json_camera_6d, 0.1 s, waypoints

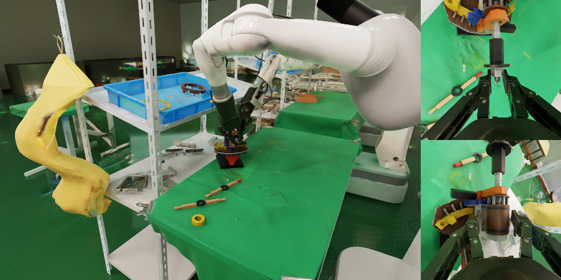R 100 -39 1156, -50 83 -25, -76 -56 -32, 50. L 113 9 1032, 30 69 66, 93 -37 -3, 20. Camera 551, 0 -94 -35
{"right": {"position": [0.100, -0.039, 1.156], "rotation": [0.406, -0.033, -0.913, -0.764, -0.561, -0.319], "gripper": 0.050}, "left": {"position": [0.113, 0.009, 1.032], "rotation": [-0.224, -0.617, 0.754, 0.927, -0.374, -0.030], "gripper": 0.020}}

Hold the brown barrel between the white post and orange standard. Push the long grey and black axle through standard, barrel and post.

{"right": {"position": [0.100, -0.039, 1.156], "rotation": [0.410, -0.036, -0.912, -0.762, -0.562, -0.321], "gripper": 0.052}, "left": {"position": [0.114, 0.009, 1.035], "rotation": [-0.219, -0.617, 0.756, 0.927, -0.373, -0.036], "gripper": 0.007}}
